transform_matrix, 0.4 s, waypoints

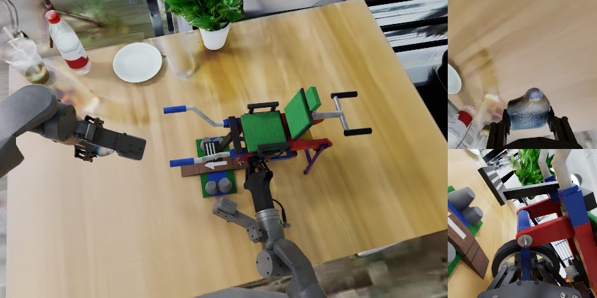R 480 -13 76, 96 27 0, 13 -48 87, 11. L 438 339 188, 30 7 -95, -95 14 -29, 50. Camera 123 25 878, 43 4 -90, 10 -100 0
right matrix: -0.235 0.132 0.963 0.480 0.836 -0.477 0.269 -0.013 0.495 0.869 0.001 0.076; gripper: 0.011
left matrix: -0.116 -0.947 0.299 0.438 -0.987 0.143 0.069 0.339 -0.108 -0.287 -0.952 0.188; gripper: 0.050

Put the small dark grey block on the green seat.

right matrix: -0.233 0.131 0.964 0.480 0.837 -0.477 0.267 -0.014 0.495 0.869 0.001 0.076; gripper: 0.000
left matrix: -0.415 -0.815 0.405 0.515 -0.898 0.439 -0.037 0.224 -0.148 -0.378 -0.914 0.263; gripper: 0.010
